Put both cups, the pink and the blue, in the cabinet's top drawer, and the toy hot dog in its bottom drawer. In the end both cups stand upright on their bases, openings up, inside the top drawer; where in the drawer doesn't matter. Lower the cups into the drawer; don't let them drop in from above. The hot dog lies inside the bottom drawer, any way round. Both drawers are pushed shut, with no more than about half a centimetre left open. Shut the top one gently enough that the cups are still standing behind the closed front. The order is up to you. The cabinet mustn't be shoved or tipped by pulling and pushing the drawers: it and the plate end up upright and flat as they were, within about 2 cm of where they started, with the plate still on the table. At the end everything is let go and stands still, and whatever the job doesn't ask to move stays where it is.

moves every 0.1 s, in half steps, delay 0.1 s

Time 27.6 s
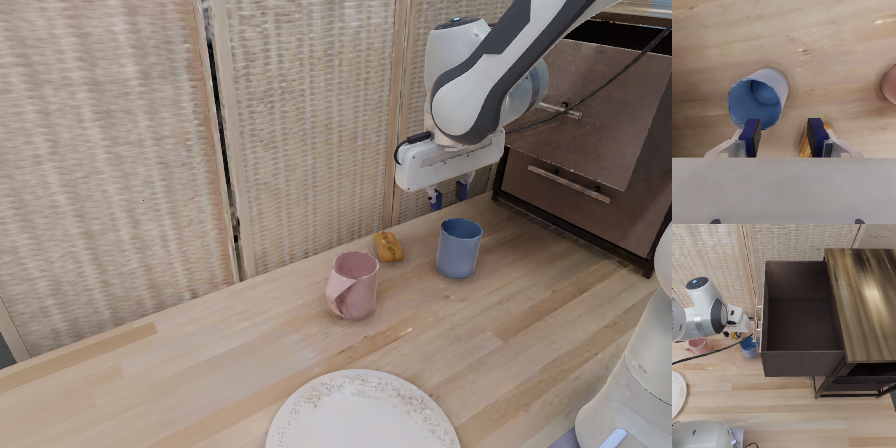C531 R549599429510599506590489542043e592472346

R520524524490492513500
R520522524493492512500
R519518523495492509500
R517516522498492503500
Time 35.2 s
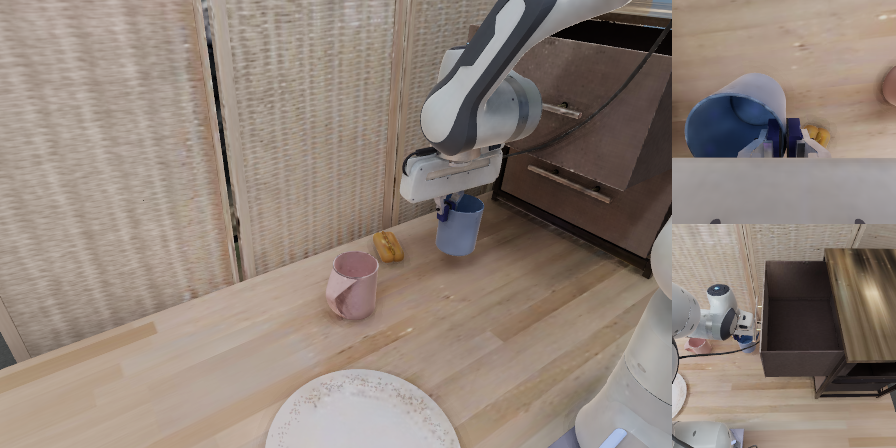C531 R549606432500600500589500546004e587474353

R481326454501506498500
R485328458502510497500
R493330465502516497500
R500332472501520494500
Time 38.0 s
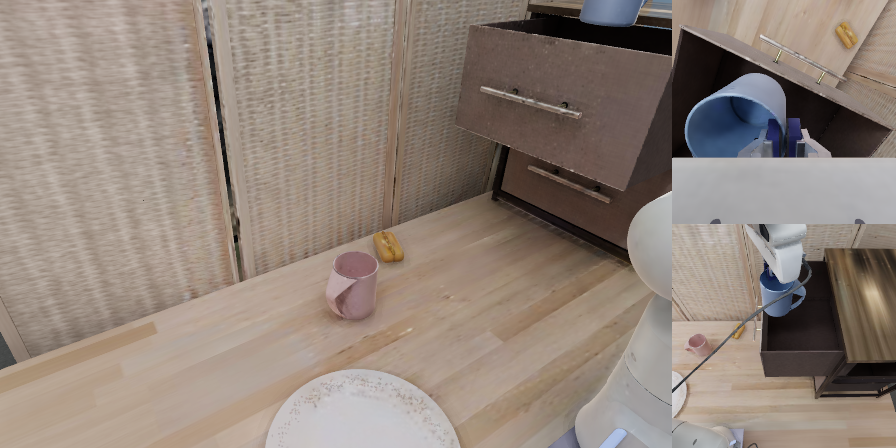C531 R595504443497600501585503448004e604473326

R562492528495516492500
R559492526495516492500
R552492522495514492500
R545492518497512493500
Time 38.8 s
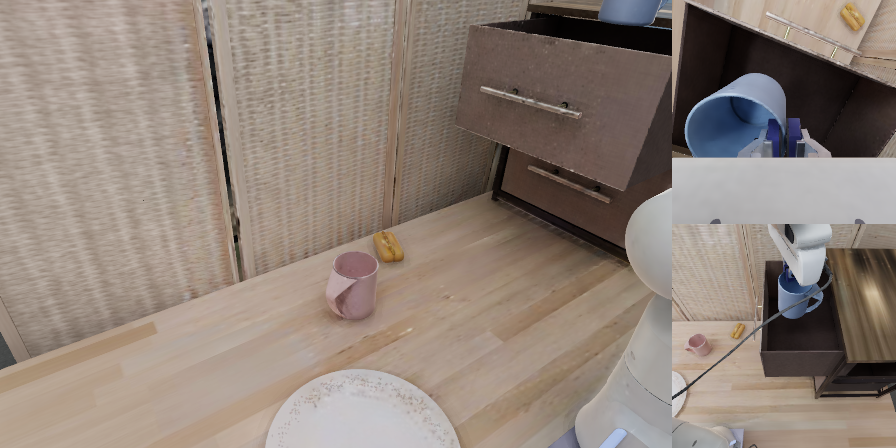C531 R604504448497600501581503441004e603472331

R537492513497508493500
R534492513497508493500
R529492510497506493500
R523492509497506493500
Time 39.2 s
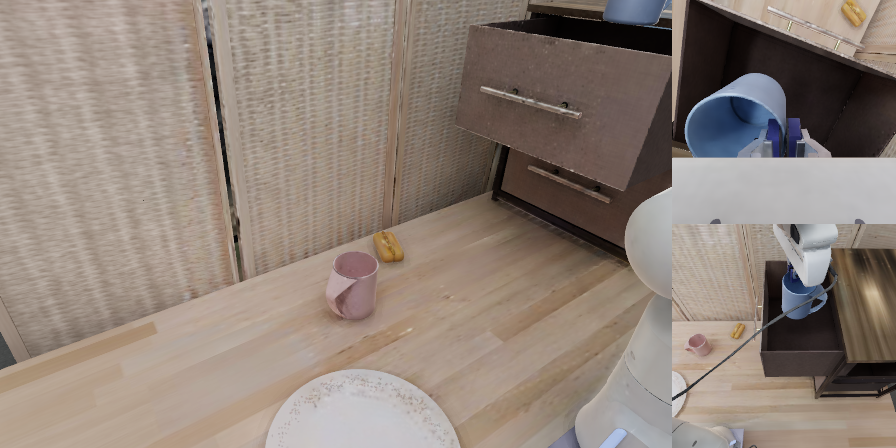C531 R607504449498600501580502440004e603472332

R519494507497504493500
R519494504497504493500
R519492504497504493500
R519492504497504493500
R519492504497504493500
R519492504497504493500
R519494504497504493500
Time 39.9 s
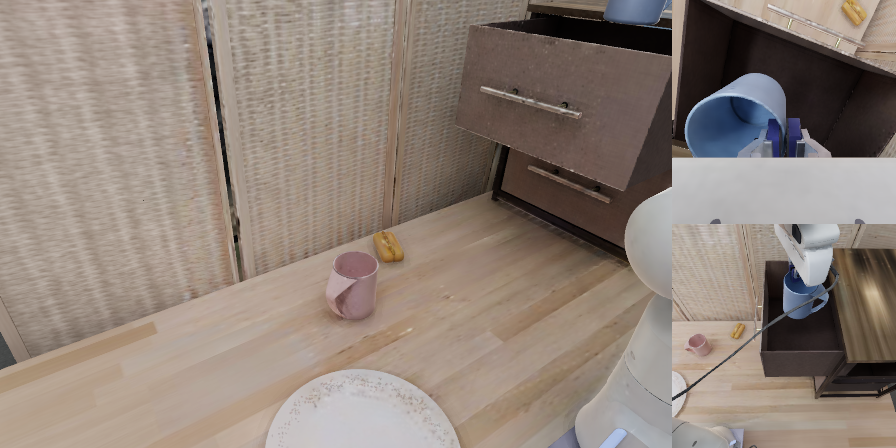C531 R607504449498600501580502439004e603472332

R515494502497504493500
R510496499496504495500
R507496497
R505496496
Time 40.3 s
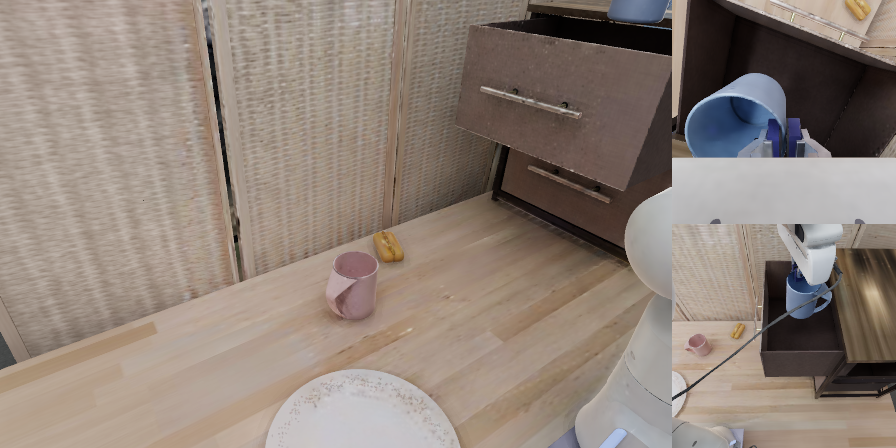C531 R609504450500600501579501439004e603472333

R505498496
R505498496
R505498496
R505498496
R505498496
R504498498
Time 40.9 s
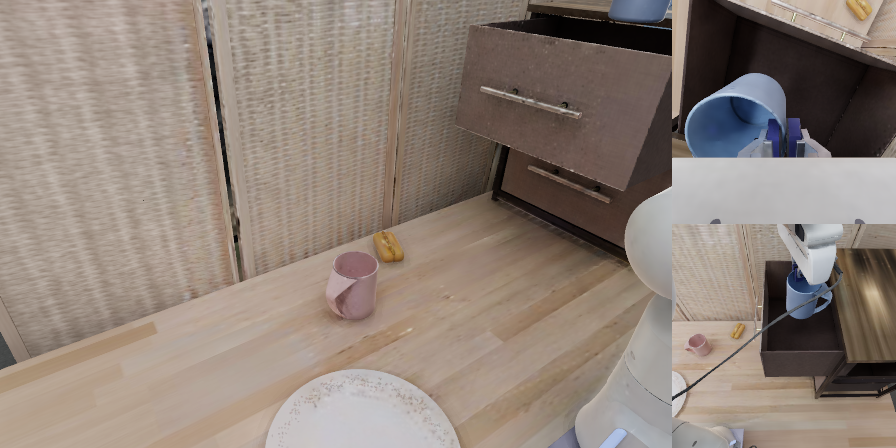C531 R609504450500600500579500439004e603472334

hold
hold
hold
hold
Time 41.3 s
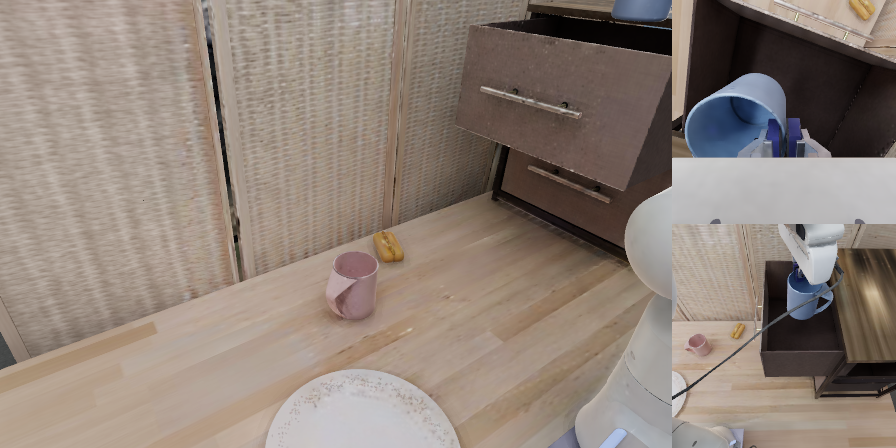C531 R610503450501600499579499438004e603472334

hold
hold
R498514499
R498530499
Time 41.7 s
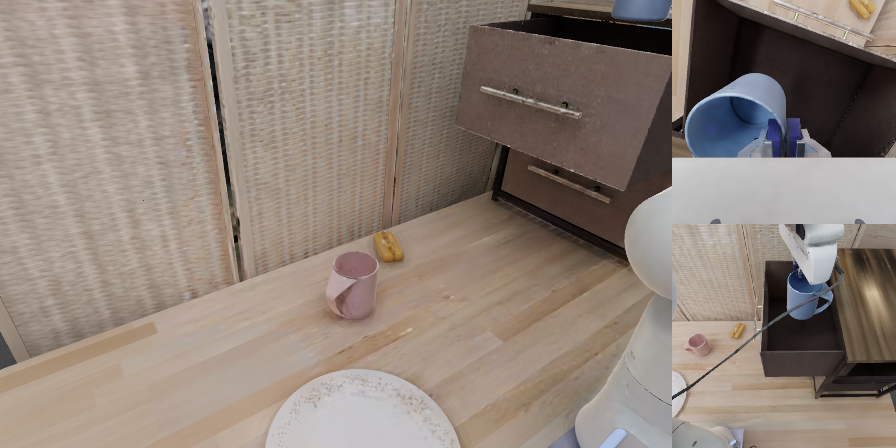C531 R610503450501600499578499438004e603472334

R498560499
R498586499
R498600499
R498608496
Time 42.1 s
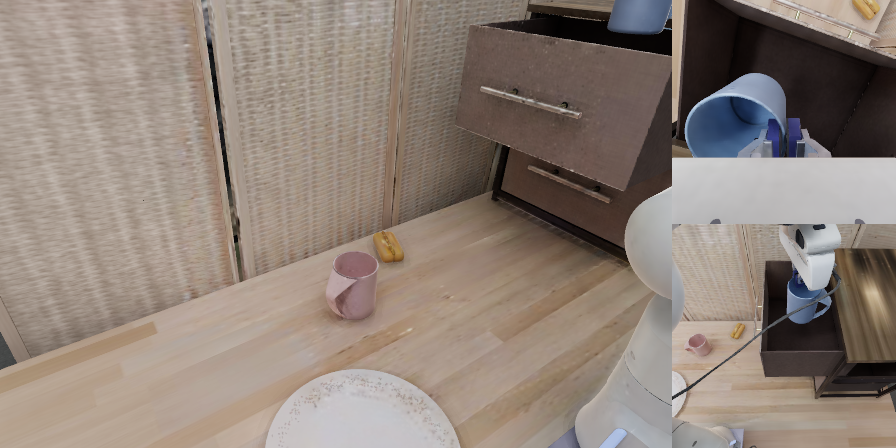C531 R610510450501600497578497437004e603472334

R498608492506498501500
R497608489506498501500
R497582486508498502500
R498582485508500502500
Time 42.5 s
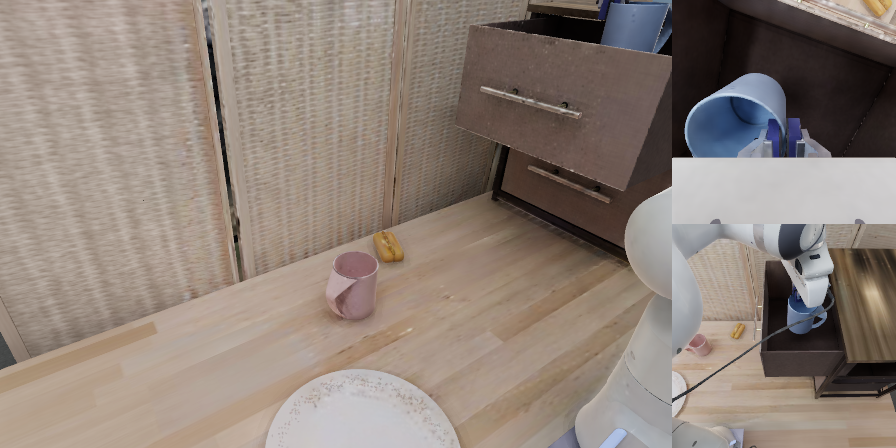C531 R610525451502600496578496438004e603472334

R498584485508500502500
R499594486508500502500
R499578486508500502500
R499580486506500501500
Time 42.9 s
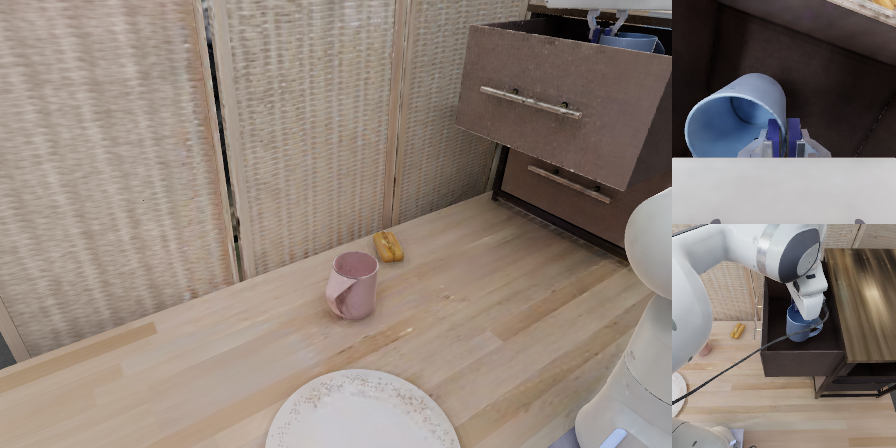C531 R609537451502600497578497438004e603472333

R498578487506500501500
R500576488506500501500
R501572491506500501500
R502552492506500501500
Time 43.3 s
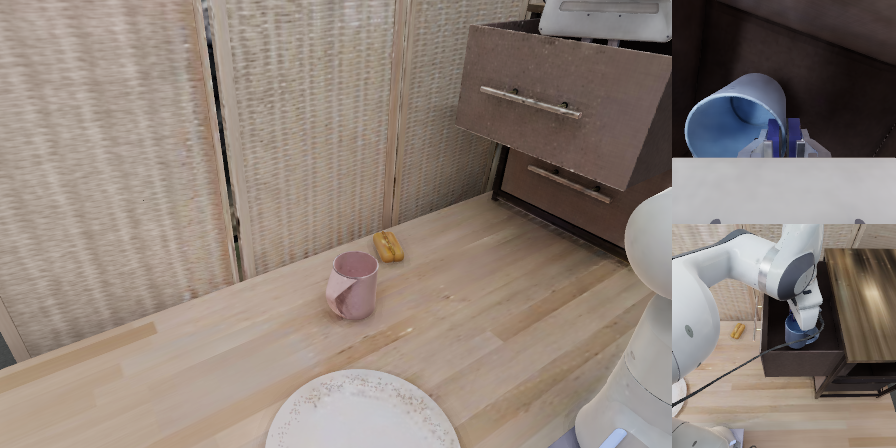C531 R609547450501600497578497438004e603472334

R501544494506500501500
R503538495506500501500
R502536497
R502534497
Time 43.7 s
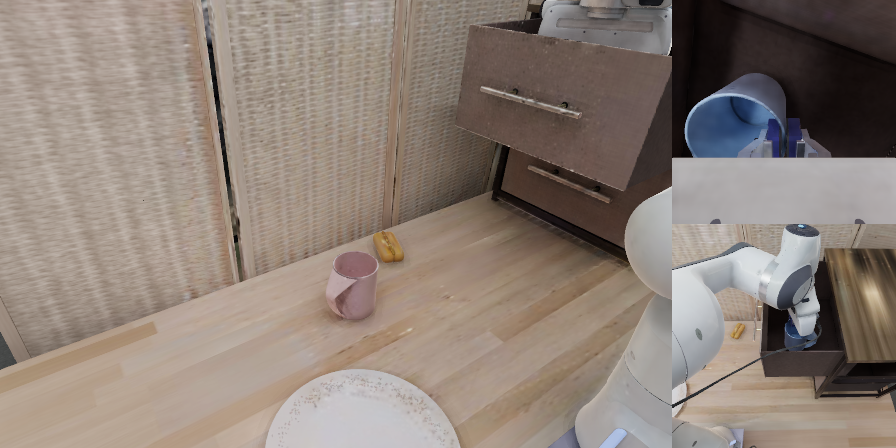C531 R609553450501600497578497438004e603472334

R502532497
R502528497
R502528497
R503528495
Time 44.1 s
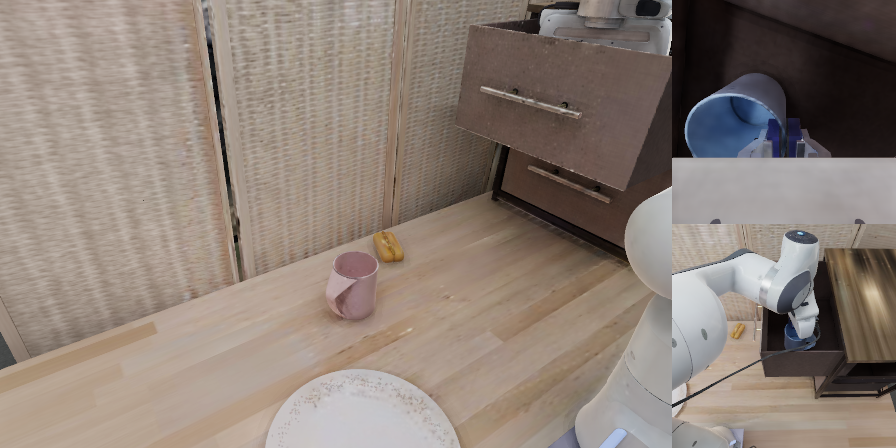C531 R609556450501600497578497438004e603472335

R503524495
R503518495
R502514497
R502510497
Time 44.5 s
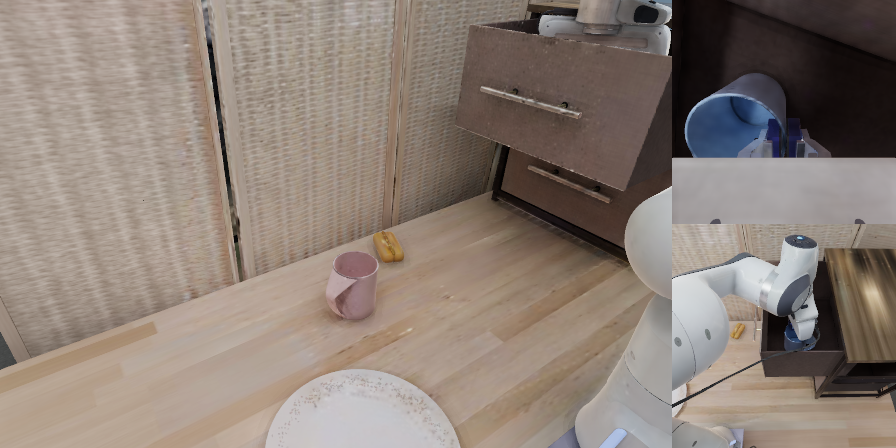C531 R609558450501600497578497438004e603472335

R502510497
R502510497
R502510497
R502510497
R501508494
R501506494
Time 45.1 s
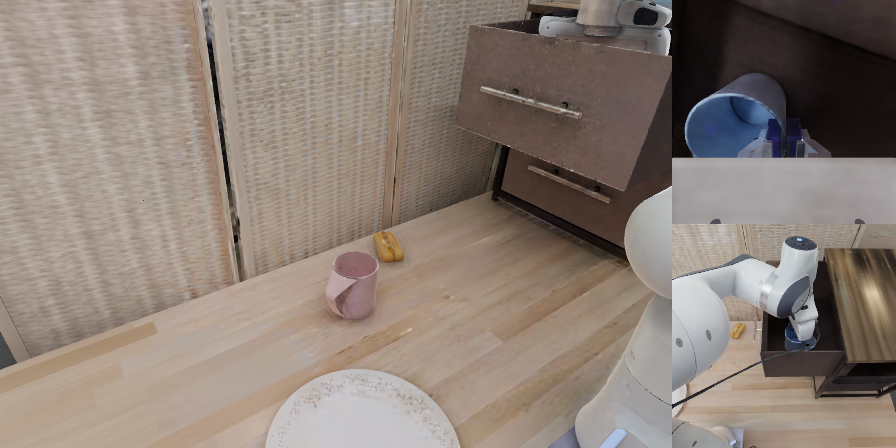C531 R609559450501600499578498437004e603472335

R500506493
R500506493
R500506493
R500506493
R500506493
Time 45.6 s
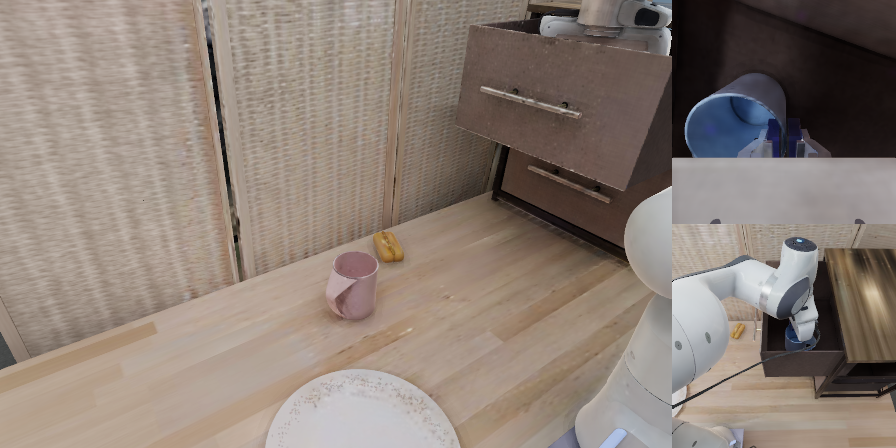C531 R609559450501600500578499437004e603472335

R500506493
R499506495
R499506495
R499506495
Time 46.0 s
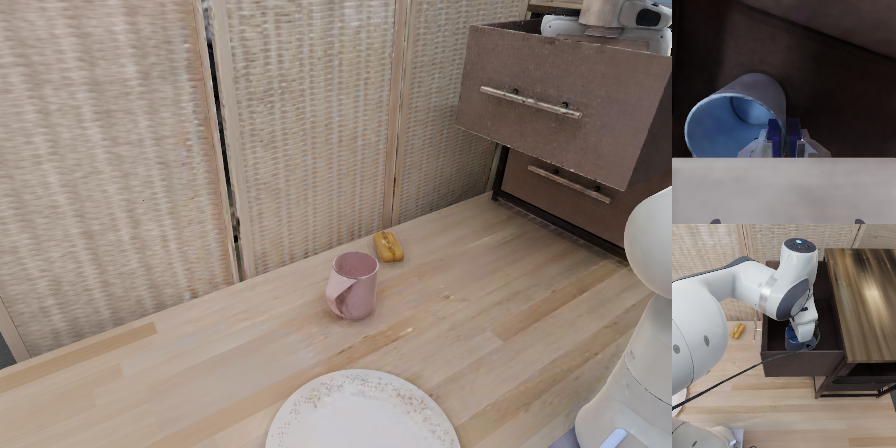C531 R610559450501600501578500437004e604472334

R499506495
R499506495497498501532
R499506495497498501532
R498500499498498499521
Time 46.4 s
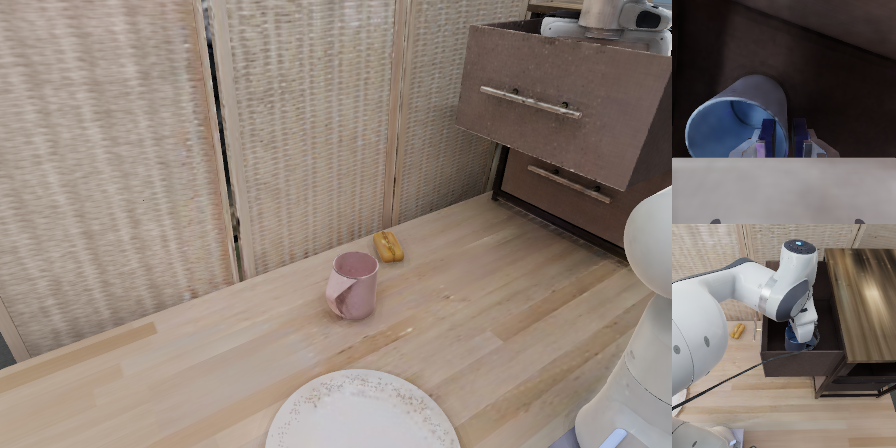C531 R610560449501600499578499437023e603472334

R498490508
R500484512
R499482513
R499482513
R499466513
R499450513
R499406513
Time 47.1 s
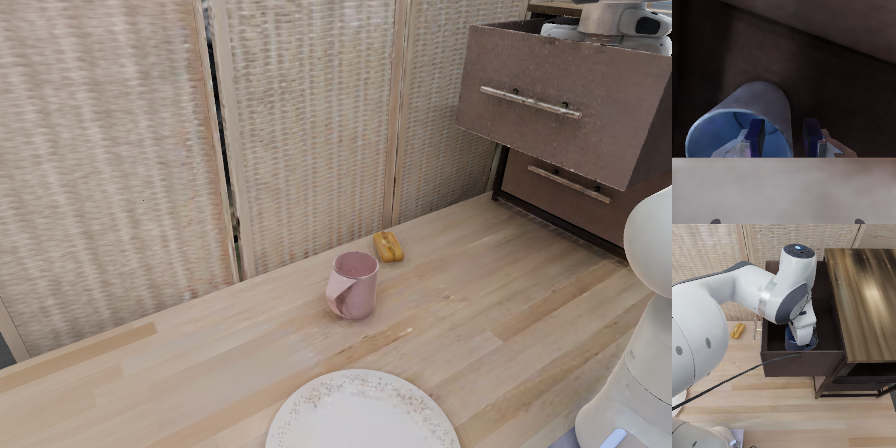C531 R609562448500600498578499437035e603472334

R500364512
R490334505500498500509
R477322500500498500509
R446330493500498500505
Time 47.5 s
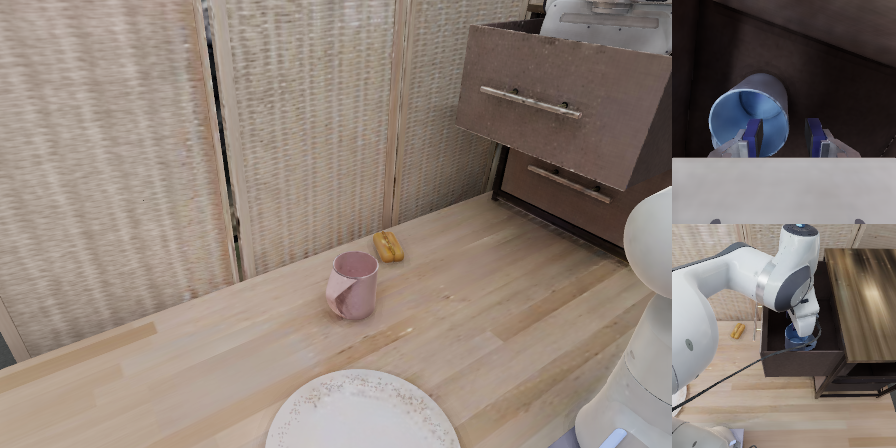C531 R609548448500600500579499438041e604472330

R419342486498496499500
R395364481
R380380479497498501500
R381416477498496503500
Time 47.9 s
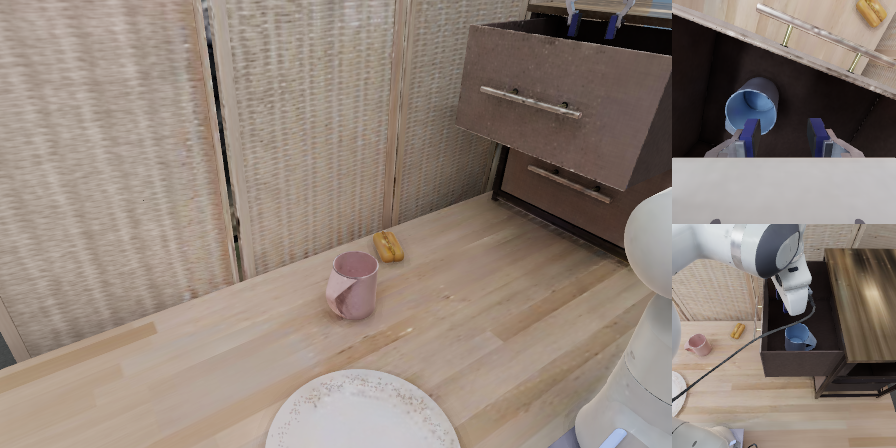C531 R599528446502600501581499441043e604473326

R384446475
R410466478498498503500
R418494476496498502500
R421514473495496504500
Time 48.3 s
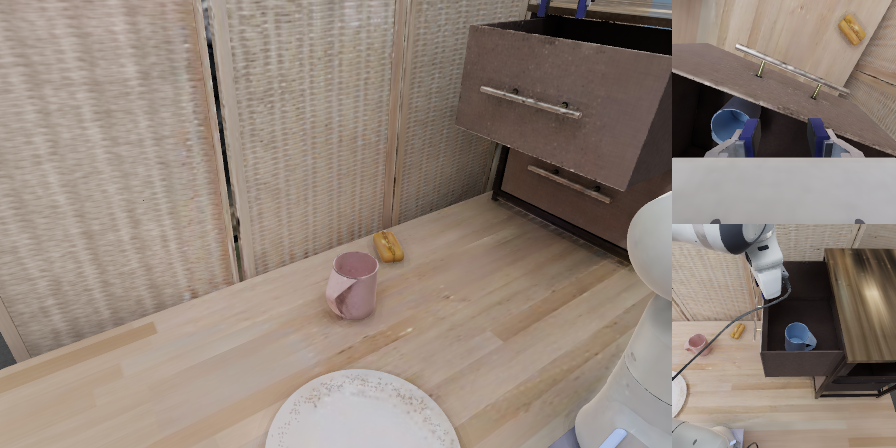C531 R585522443503600501583499444043e603473324

R418528469497496505500
R416540468500496504500
R417546471501496505500
R418548469501496505500
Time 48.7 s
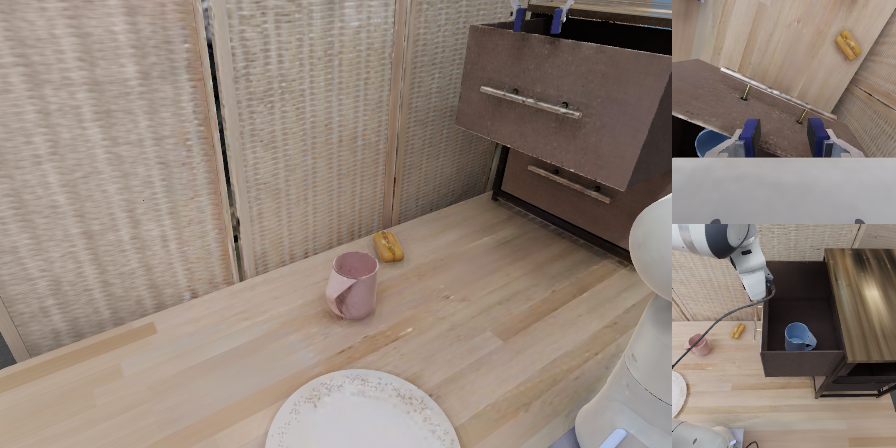C531 R575528439503600499585497447043e602473324

R433534476
R433534476501498505500
R428536475503498507500
R421542473503498507500
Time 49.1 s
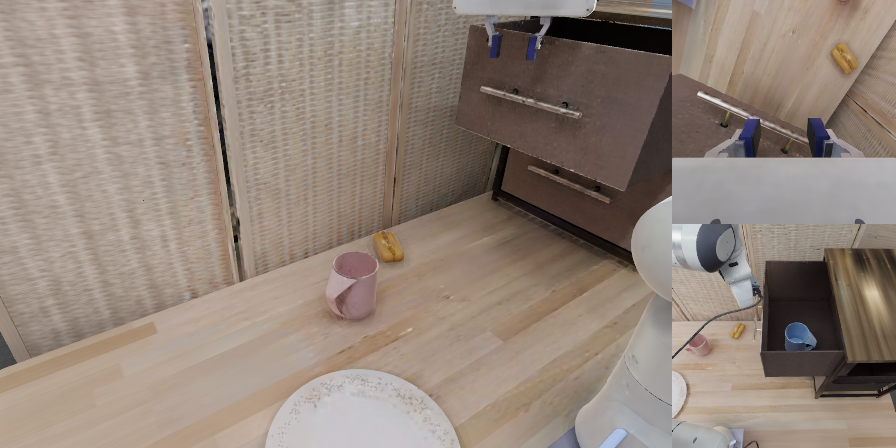C531 R566537436503600499586496449043e602473323

R430532476501498505500
R430534476501498505500
R427536477501498505500
R421544476501496505500
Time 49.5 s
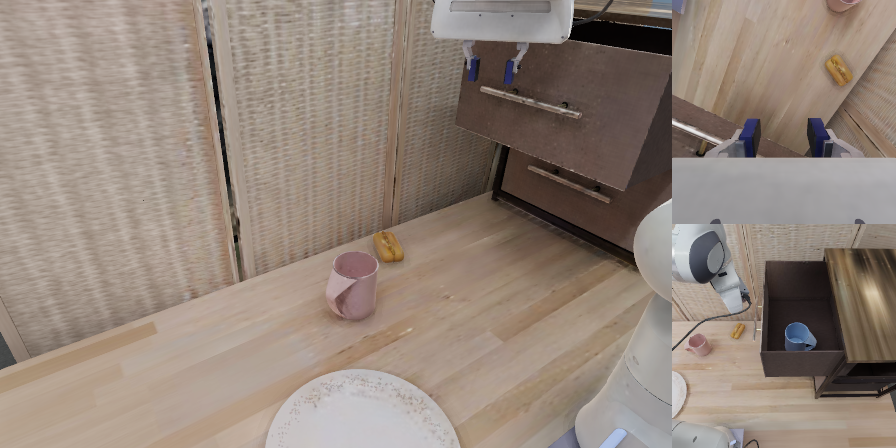C531 R558545432503600499588497452043e602473323

R430534481
R427538482
R423540484500498504500
R415546482500496504500
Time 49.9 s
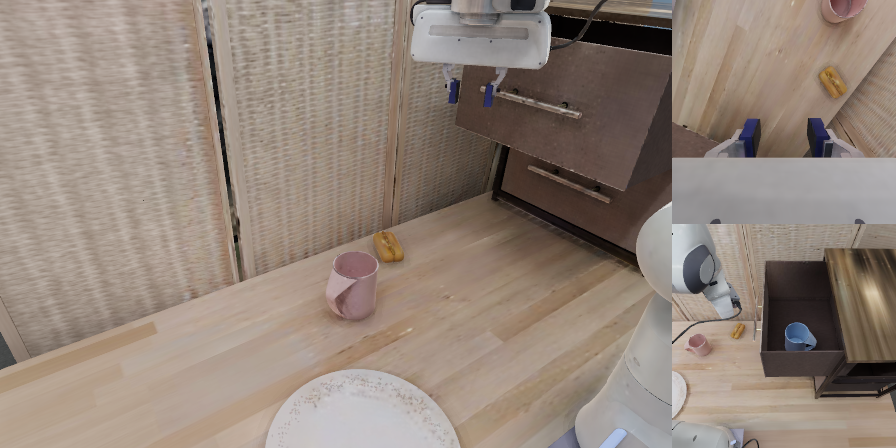C531 R550553429503600500589497455043e601473323

R425536485
R423538484500498504500
R420542485499498506500
R414548483499498506500
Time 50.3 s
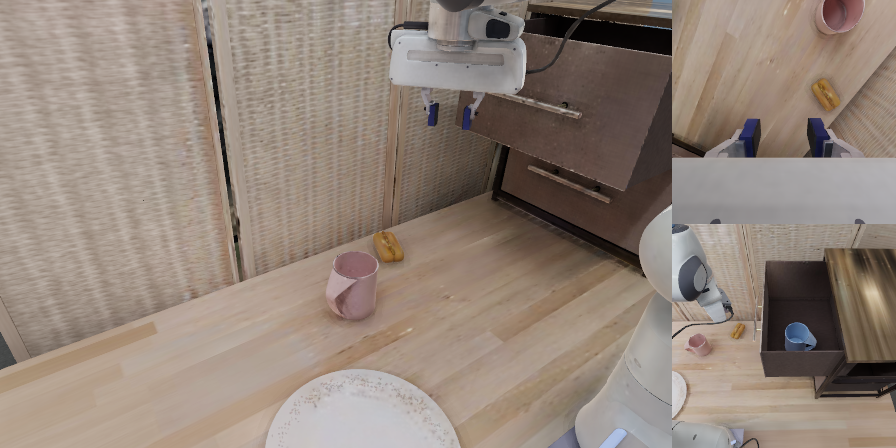C531 R542562425503600500591497458043e599472326

R425538485
R422540486500498504500
R419542484500498504500
R411548481500496504500
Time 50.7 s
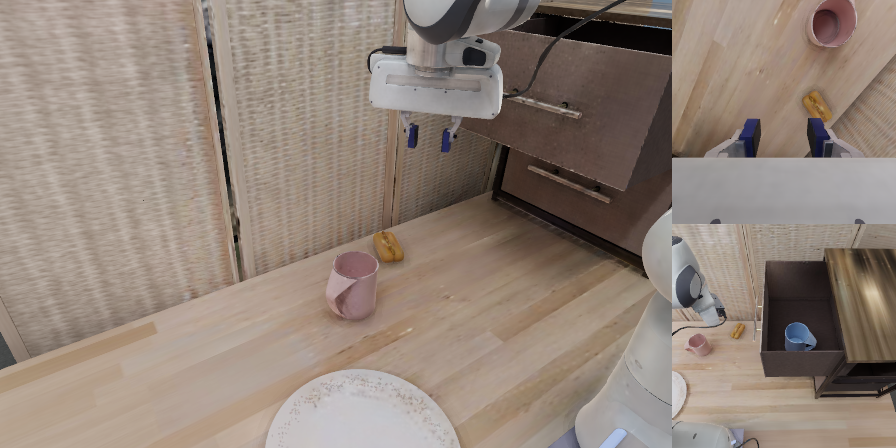C531 R535570423503600500592498460043e596472330

R422538483
R419540484497498505500
R416544484497498505500
R408550482
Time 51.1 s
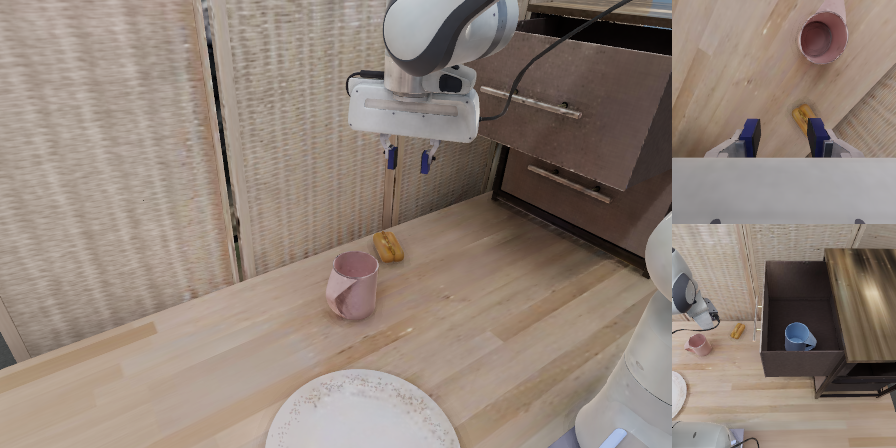C531 R526578419503600501593498463043e592472335

R419540484498498503500
R417544483
R414546483498498503500
R407550484498496503500
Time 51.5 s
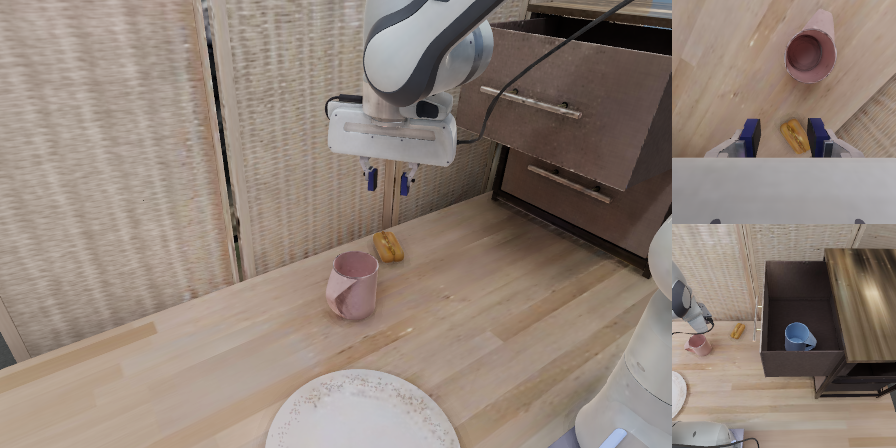C531 R519585416502600500594498466043e588472340

R418540488
R419538491
R425530497499498502500
R428526499
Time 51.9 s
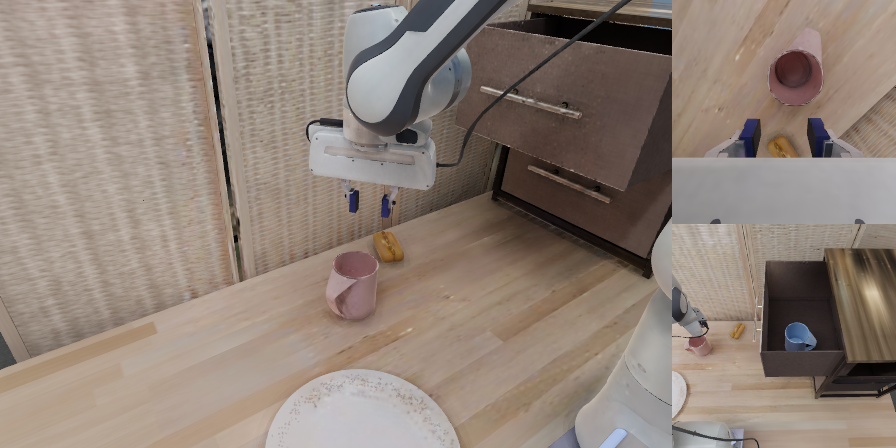C531 R511595412501600499595499468043e582473346

R432522501
R436518501
R442512503502500501500
R450504505
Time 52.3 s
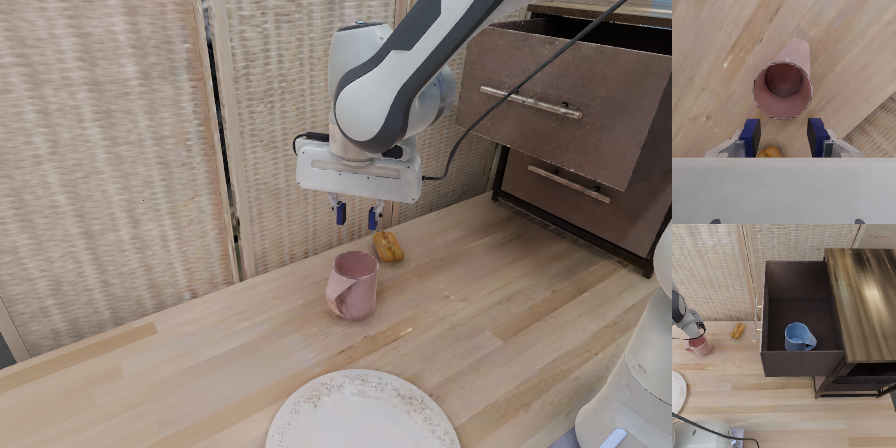C531 R506599411501600499595499470043e579475350

R453502504
R456500504
R454502503
R452504502500500500500
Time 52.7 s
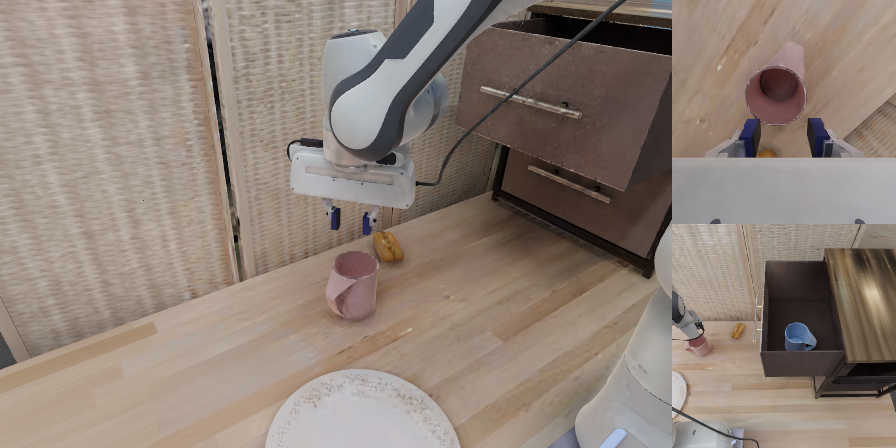C531 R504601410501600499596499471043e577476352

R454504503
R457500505
R461496507
R465492507
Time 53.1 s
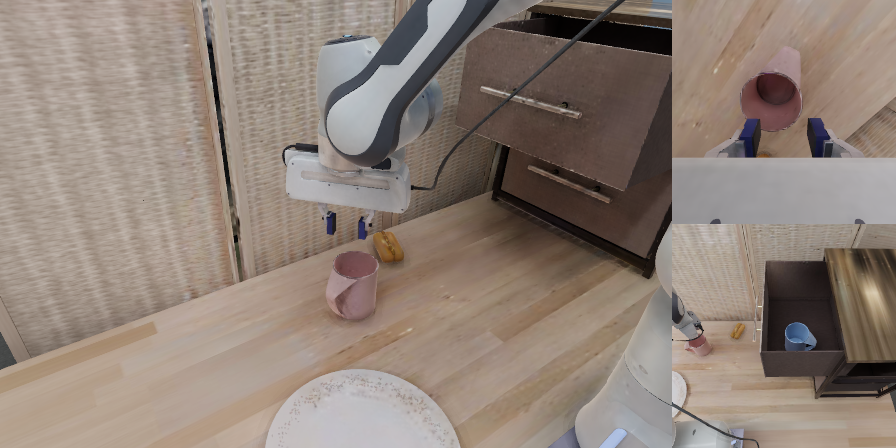C531 R502603410501600499596499471043e575476354

R465490507
R471492506
R478494505
R482494506
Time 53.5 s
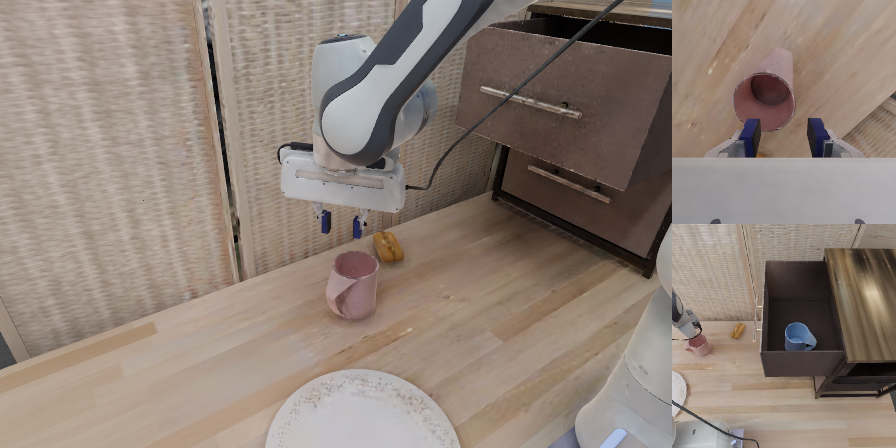C531 R500603410500600499596499471043e575477354

R484494504
R486494503
R489496503
R492496502
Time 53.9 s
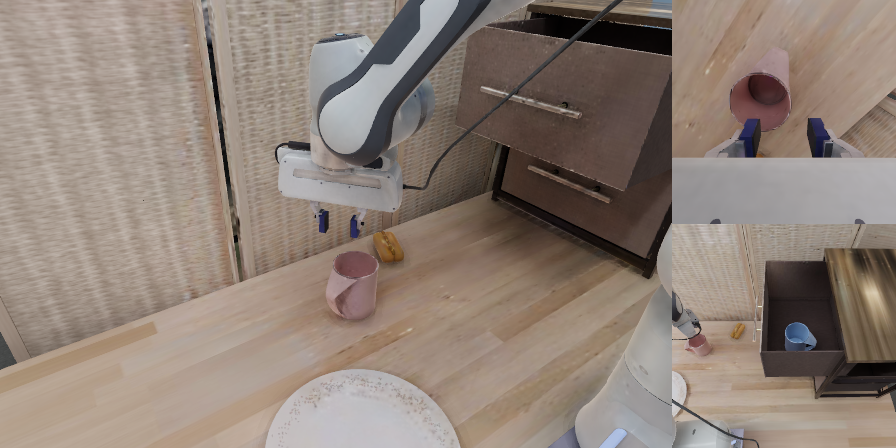C531 R499602410500600500596500471043e574477355

R492496502
R492496502
R492496502
R492494502
R492496502
R496496502
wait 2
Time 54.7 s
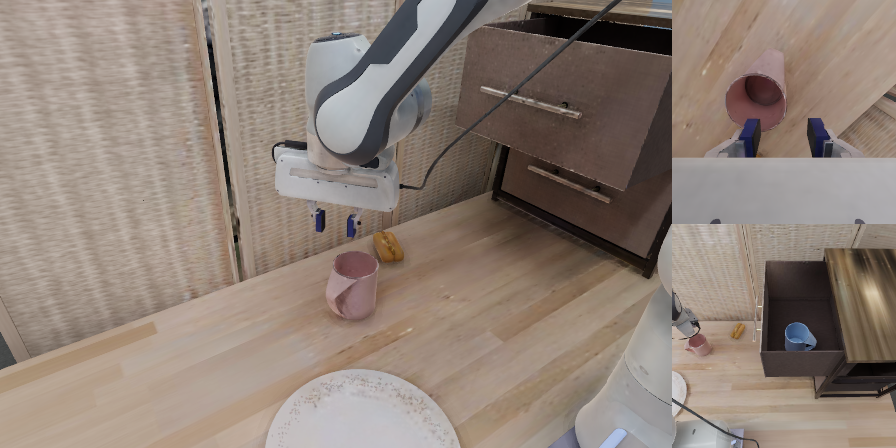C531 R497602410500600500596500471043e574477355

hold
hold
hold
hold
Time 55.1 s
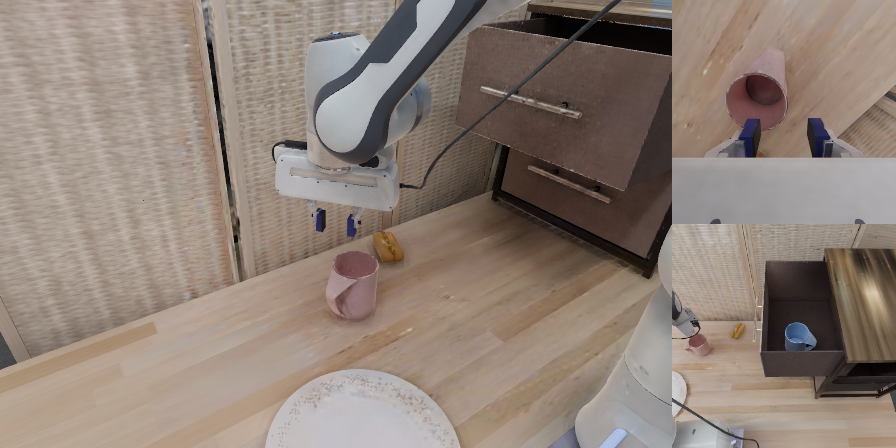C531 R498602411500600500596500471043e574477355

hold
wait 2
R501516498
R501532498
R500558500
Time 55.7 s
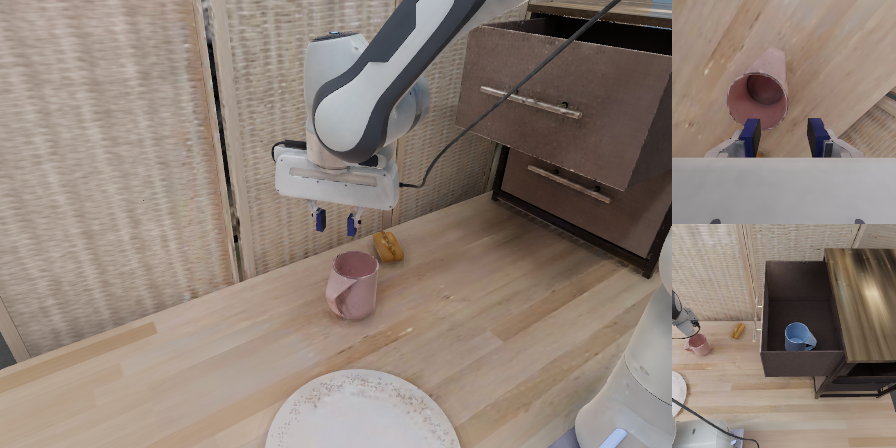C531 R498602410501600499596499471043e573477356

R497574501
R496578502
R497568501
R497556501
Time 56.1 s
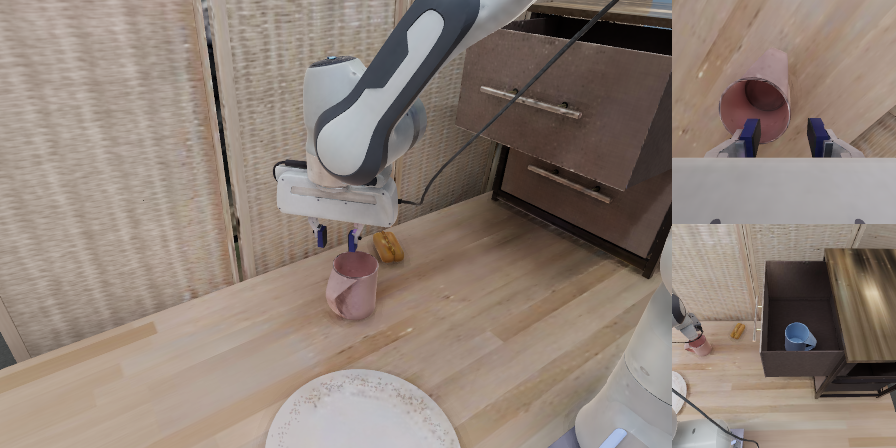C531 R498611410503600499596497471043e570480360

R495542501
R495534501
R493528503
R493524503
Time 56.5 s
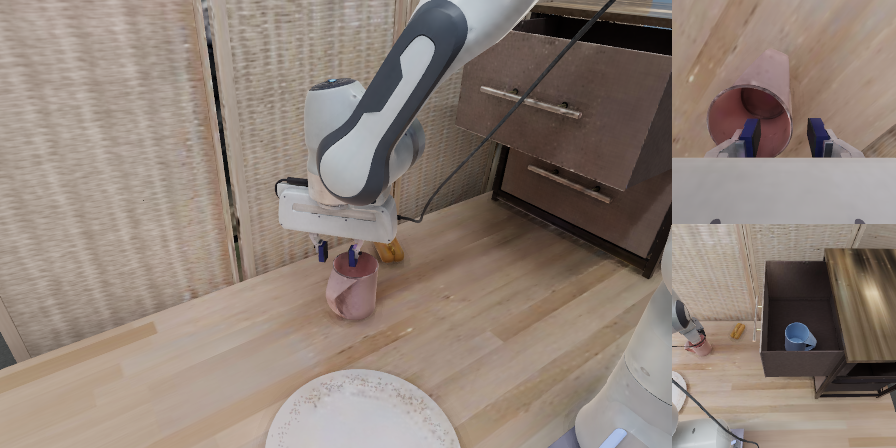C531 R499618410503600498596497471043e566482364

R493520503
R493520503
R493520503
R493518503
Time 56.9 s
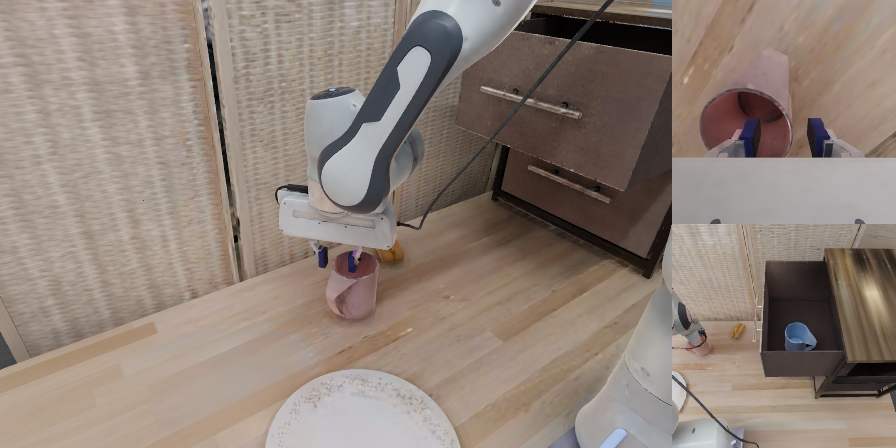C531 R499621410503600498596497471043e565484366

R495512501
R495508501
R495504501
R493502503
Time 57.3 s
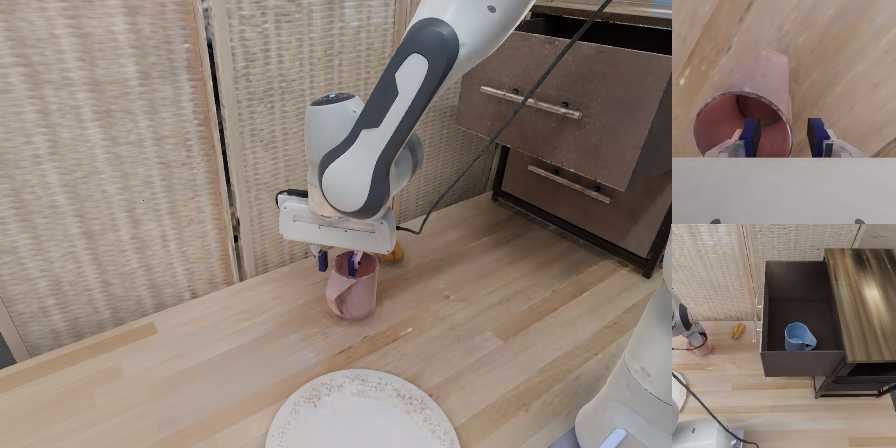C531 R499623410503600498596497471043e564485367

R493500503
R493500503
R495500501
R496500502
R496502502
R496502502
R495502501
R496500500
R495500501
R495500501502500504495
R496500502502500504495
R497500501502500504490
R497502501502500504490
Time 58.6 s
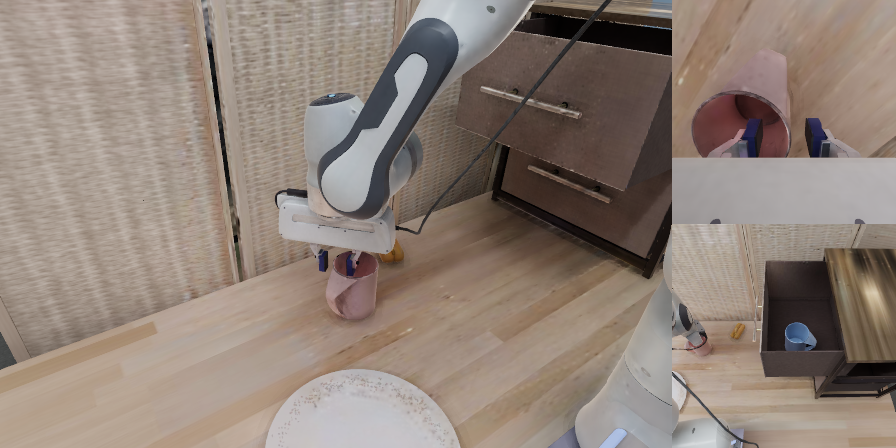C531 R498623410503600498596497471038e564485367

R497502501502500504490
R497500501502500504490
R496500500502500504490
R496500500502500504490
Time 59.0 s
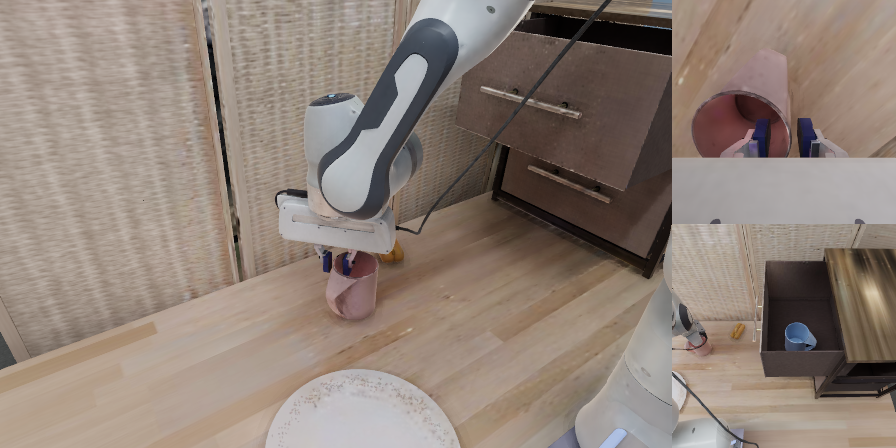C531 R498623410503600499596497471023e564485367

R496500500502500504490
R497500501502500504491
R496500502502500504493
R499500502502500504495
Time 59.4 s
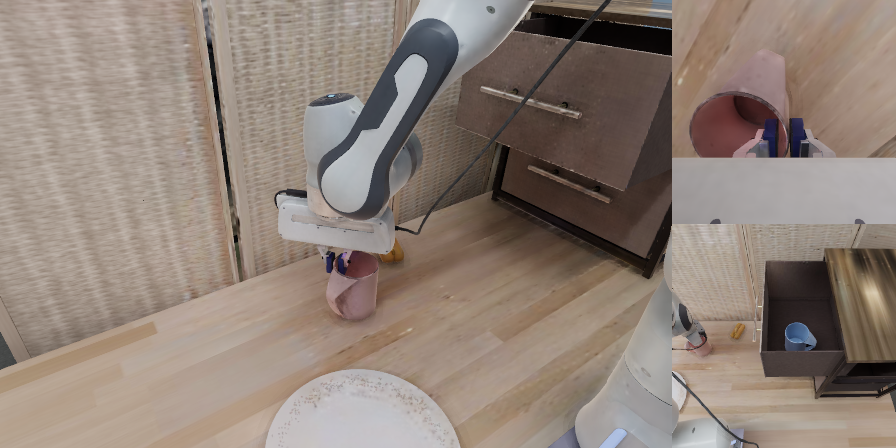C531 R498623410503600499596497471008e563485367

R499500502502500504495
hold
hold
hold
R498486499502500504505
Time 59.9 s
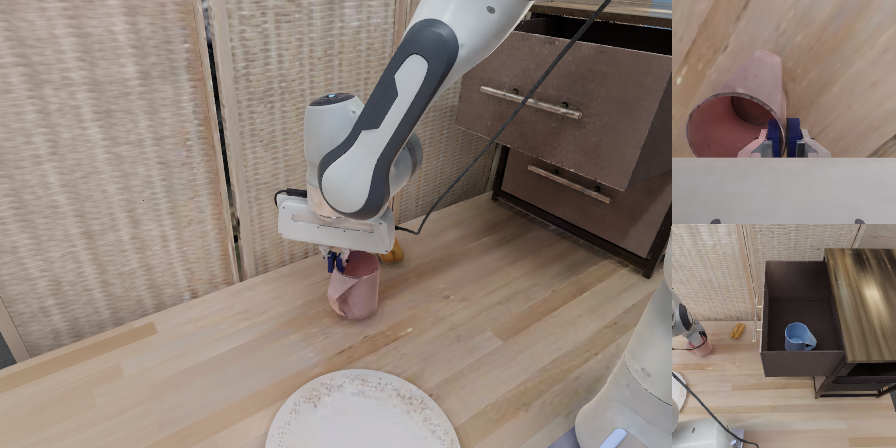C531 R498623411503600499596497471004e563485367

R501472498
R511432502501492503500
R521394508501486503500
R545360515500470500500
